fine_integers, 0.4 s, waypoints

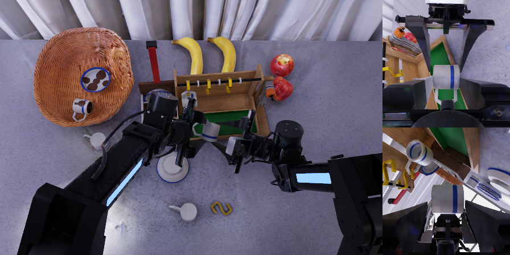R 436 -86 107, 49 84 -24, -78 29 -56, 54. L 438 -54 117, 23 -71 -67, -79 27 -55, 44. Camera 156 18 804, 40 -5 -92, -9 -100 1
43582,-8646,10686,-13500,12332,3027,5420,43776,-5394,11653,13590,-23598,11866,4398

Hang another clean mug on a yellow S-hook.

39543,-16085,13447,-12972,13703,1800,5483,45115,-6082,11552,11321,-29222,10469,0
